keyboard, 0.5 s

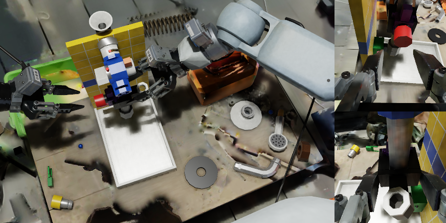R -92 813 383, -82 50 -28, -32 0 95, 50. L -201 796 357, 82 54 21, 34 -14 -93, 39. Camera 984, 0 92 38, 100 0 0

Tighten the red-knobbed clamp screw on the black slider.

R> x42 L> d9 r4 s5 k5 l4
